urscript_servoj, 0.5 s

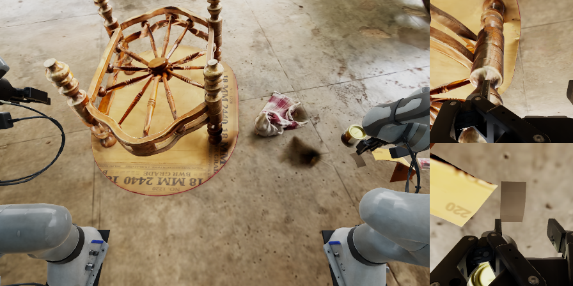R joints -34 -7 16 -162 8 157 -41, 352 -600 81, 4 1 -100, -27 96 0, 55. L joints 2 -63 9 -161 4 126 7, 348 533 381, 46 0 -89, -2 100 -1, 88. Camera -108 -8 906, 51 1 -86, 1 -100 -1
servoj([-0.6007, -0.1300, 0.2711, -2.8355, 0.1369, 2.7367, -0.7165]) # right
rq_move(94) # right
servoj([0.0421, -1.0965, 0.1517, -2.8114, 0.0772, 2.1961, 0.1141]) # left
rq_move(0) # left

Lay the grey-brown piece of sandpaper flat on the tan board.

servoj([-0.6175, -0.0959, 0.2937, -2.7989, 0.0686, 2.7064, -0.6477]) # right
rq_move(93) # right
